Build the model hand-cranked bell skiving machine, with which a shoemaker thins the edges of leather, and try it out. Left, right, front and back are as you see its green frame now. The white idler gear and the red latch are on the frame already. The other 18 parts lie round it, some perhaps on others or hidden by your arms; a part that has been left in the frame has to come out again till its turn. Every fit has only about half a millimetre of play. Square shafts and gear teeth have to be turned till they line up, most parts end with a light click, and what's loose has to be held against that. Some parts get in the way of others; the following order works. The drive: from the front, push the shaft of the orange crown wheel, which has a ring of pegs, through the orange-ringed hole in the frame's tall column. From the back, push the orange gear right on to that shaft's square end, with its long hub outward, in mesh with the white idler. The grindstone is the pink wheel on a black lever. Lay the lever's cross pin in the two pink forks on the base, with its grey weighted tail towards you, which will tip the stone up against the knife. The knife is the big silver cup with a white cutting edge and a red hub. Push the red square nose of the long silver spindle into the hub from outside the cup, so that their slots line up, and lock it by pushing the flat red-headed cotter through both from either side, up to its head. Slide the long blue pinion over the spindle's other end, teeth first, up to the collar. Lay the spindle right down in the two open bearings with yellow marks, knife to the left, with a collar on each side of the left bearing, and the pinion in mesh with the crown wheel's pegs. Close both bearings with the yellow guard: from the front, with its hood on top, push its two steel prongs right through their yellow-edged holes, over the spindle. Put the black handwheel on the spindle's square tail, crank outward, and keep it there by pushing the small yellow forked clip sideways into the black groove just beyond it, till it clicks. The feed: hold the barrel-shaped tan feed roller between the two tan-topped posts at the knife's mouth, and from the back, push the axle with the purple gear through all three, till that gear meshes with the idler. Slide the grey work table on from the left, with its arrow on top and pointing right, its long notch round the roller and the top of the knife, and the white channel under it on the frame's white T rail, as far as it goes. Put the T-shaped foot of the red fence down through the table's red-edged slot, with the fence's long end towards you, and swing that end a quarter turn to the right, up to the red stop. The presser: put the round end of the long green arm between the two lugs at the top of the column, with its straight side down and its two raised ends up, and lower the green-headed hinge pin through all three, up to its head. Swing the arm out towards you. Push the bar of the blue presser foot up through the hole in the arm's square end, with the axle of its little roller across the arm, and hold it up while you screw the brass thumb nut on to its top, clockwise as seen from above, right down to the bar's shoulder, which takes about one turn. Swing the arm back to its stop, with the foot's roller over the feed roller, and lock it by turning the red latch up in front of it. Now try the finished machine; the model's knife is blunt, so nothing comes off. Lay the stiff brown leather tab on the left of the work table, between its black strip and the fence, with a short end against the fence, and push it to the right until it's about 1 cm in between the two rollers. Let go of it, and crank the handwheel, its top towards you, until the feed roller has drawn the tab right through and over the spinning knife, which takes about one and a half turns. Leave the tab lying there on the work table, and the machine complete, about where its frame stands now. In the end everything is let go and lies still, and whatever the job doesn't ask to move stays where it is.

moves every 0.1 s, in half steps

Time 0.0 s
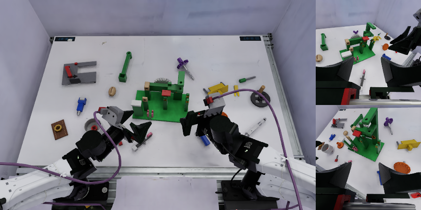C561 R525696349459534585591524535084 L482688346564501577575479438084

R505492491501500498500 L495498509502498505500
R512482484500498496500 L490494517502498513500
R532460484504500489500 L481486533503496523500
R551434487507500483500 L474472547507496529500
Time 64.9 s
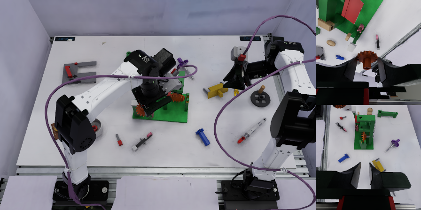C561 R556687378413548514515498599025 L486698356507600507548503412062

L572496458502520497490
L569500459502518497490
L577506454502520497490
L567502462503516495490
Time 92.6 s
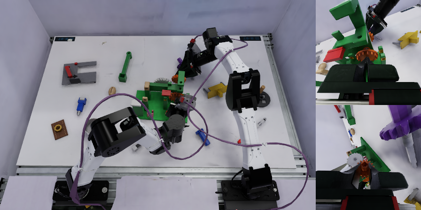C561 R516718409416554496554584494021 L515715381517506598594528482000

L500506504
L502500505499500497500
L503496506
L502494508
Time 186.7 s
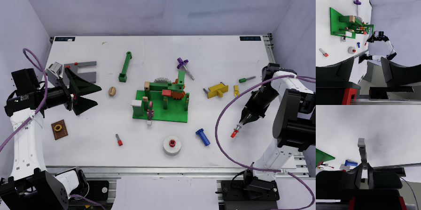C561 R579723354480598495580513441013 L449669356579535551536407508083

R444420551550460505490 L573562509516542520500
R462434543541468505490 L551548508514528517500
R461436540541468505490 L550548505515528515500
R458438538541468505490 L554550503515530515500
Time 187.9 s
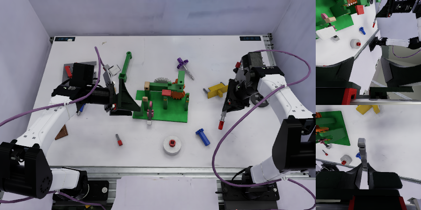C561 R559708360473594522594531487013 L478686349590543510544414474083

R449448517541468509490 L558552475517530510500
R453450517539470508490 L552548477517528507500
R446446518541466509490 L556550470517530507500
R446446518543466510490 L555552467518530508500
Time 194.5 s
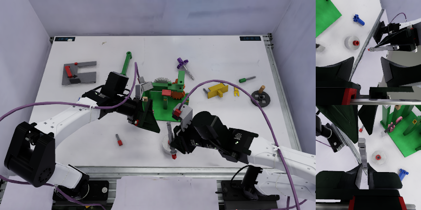C561 R507702325428560536560529574013 L495698338587548489537422450083

R535548499470552472490
R538548501473554471490
R544544504478556469490
R545542505481556469490
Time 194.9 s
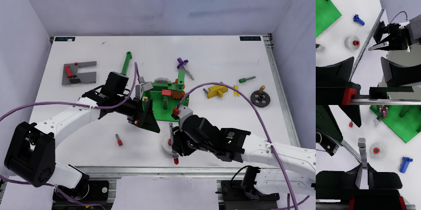C561 R509706324443572540577529556013 L495698338587548489537422450083

R549538507486558467490
R552536509491560467490
R559534510496560466490
R562530512501560466490
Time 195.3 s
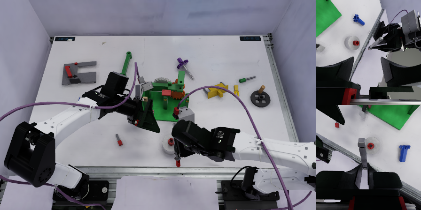C561 R512710324462580546591522536013 L495698338587548489537422450083

R565524516508560465490
R565518518512560466490
R566510521521558466490
R568504527527556465490
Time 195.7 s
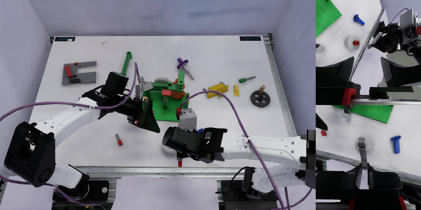C561 R515711324483582554598511514013 L495698338587548489537422450083

R568494529535554467490
R566484533541550468490
R562472537549546470490
R558464539555540471490
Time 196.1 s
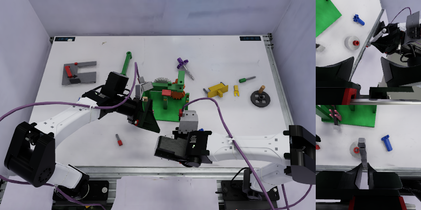C561 R517710326502575566600502494013 L495698338587548489537422450083

R548454541560534474490
R541446541564528476490
R527436542569518479490
R515430543571512480490
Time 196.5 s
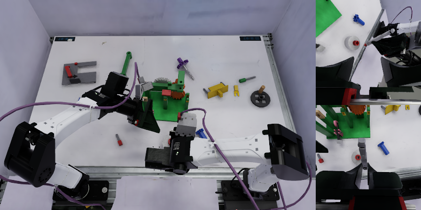C561 R515706329514559580598501482013 L495698338587548489537422450083

R504438539565504482490
R495446534555500483490
R495454529547498485490
R497458526541496484490
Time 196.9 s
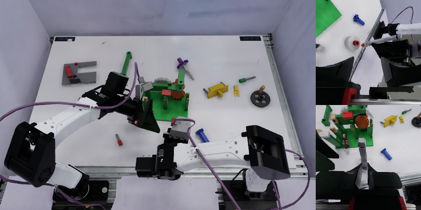C561 R510702332517543589598505479013 L495698338587548489537422450083

R503462523535494483490
R507470520529494482490
R509474517525494480490
R506478515521494479490
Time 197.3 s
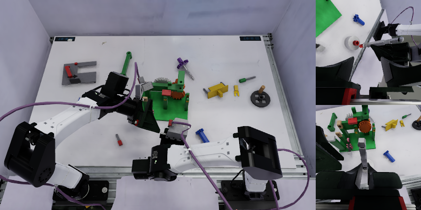C561 R508701333517538591597508479013 L495698338587548489537422450083

R504480514521494479490
R504482514519492479490
R508480514519492479490
R514480512519492479490
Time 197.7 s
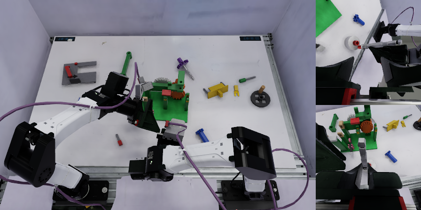C561 R506702334517536592597508479013 L495698338587548489537422450083

R515478511519494479490
R515478511516494479490
R516478512516494479490
R521478512516492479490
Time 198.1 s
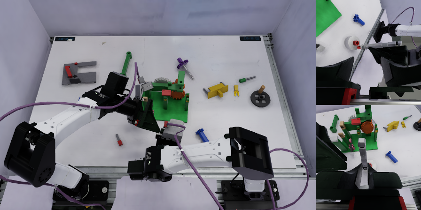C561 R505702334517535592597508479013 L495698338587548489537422450083

R522480510514492478490
R519484506513494482490
R520490505507496483490
R517496503505498487490
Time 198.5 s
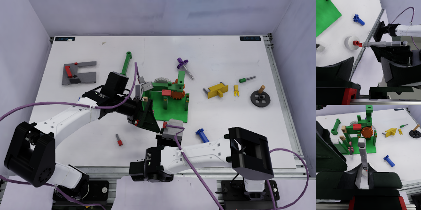C561 R507699335516529594598503482013 L495698338587548489537422450083

R511500501502500492490
R504502500
hold
R498506499
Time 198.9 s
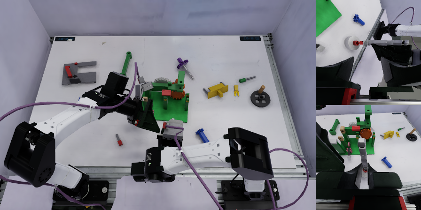C561 R508699335517527595598500482013 L495698338587548489537422450083

R498504499
R498504499
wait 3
R501512498498500499490
R501518498
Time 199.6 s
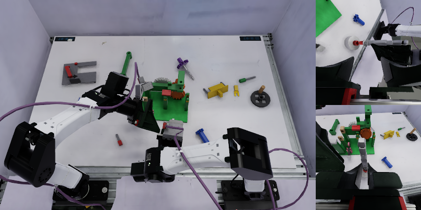C561 R508699335517527595598500482013 L495698338587548489537422450083

R504522497497500496490
R501518498
R498512499
R498506499
